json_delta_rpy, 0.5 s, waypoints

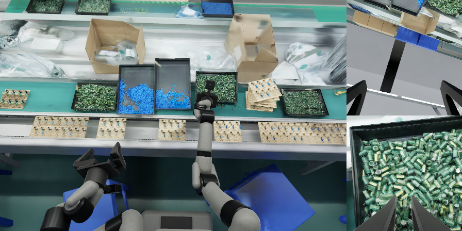R 712 -132 58, 86 -14 -50, -16 -99 0, 18. L 277 255 380, 93 3 -37, -15 94 -30, 90. Camera 42 46 1064, 47 0 -88, 3 -100 2

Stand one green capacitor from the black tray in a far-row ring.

{"right": {"position": {"x": -0.2, "y": -2.5, "z": -17.8}, "rotation": {"roll": 0.1, "pitch": 0.2, "yaw": 0.1}}, "left": {"grip": 0.99}}
